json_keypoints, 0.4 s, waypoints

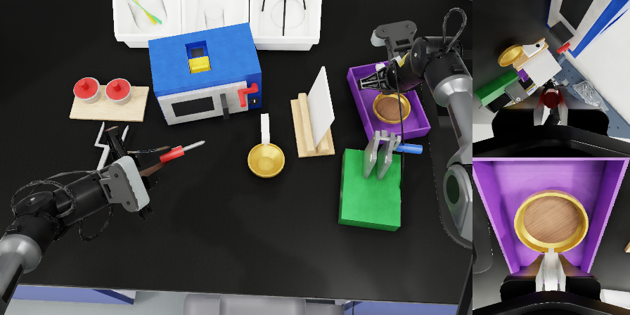R 530 -251 54, 36 8 -93, -22 98 0, 16. L 306 179 163, 62 -71 -34, 69 30 65, 15. Camera 0 3 845, 41 7 -91, 5 -100 -5
{"right": {"points": [487.3, -260.1, 165.7, 534.0, -268.4, 54.0, 526.2, -233.4, 53.9]}, "left": {"points": [230.8, 263.3, 203.6, 317.9, 184.0, 174.6, 293.3, 173.4, 151.5]}}

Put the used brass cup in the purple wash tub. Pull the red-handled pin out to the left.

{"right": {"points": [487.3, -260.9, 160.0, 531.9, -261.7, 48.1, 527.5, -242.0, 48.0]}, "left": {"points": [230.8, 263.3, 203.6, 312.5, 181.7, 169.6, 298.6, 175.7, 156.5]}}
